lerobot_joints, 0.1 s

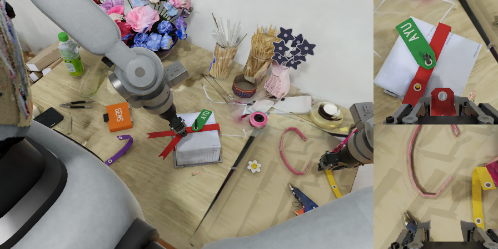R joints 63 57 -146 92 109 -22 -19, 509 -362 129, 21 12 -97, 58 -82 3, 38. L joints 125 64 -74 -123 -156 12 -41, 386 36 166, 30 -15 -94, -46 -89 0, 29. Camera -14 -225 848, 50 31 -81, 52 -85 0
{"right_j1.pos": 63.1, "right_j2.pos": 56.5, "right_j3.pos": -146.3, "right_j4.pos": 91.6, "right_j5.pos": 108.5, "right_j6.pos": -21.5, "right_j7.pos": -19.5, "right_grip.pos": 37, "left_j1.pos": 125.1, "left_j2.pos": 64.0, "left_j3.pos": -74.2, "left_j4.pos": -123.4, "left_j5.pos": -155.9, "left_j6.pos": 12.1, "left_j7.pos": -41.4, "left_grip.pos": 29}

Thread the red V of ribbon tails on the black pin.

{"right_j1.pos": 62.3, "right_j2.pos": 56.3, "right_j3.pos": -146.7, "right_j4.pos": 89.6, "right_j5.pos": 107.2, "right_j6.pos": -20.9, "right_j7.pos": -21.4, "right_grip.pos": 37, "left_j1.pos": 125.6, "left_j2.pos": 64.1, "left_j3.pos": -75.0, "left_j4.pos": -122.5, "left_j5.pos": -157.5, "left_j6.pos": 11.3, "left_j7.pos": -42.2, "left_grip.pos": 22}
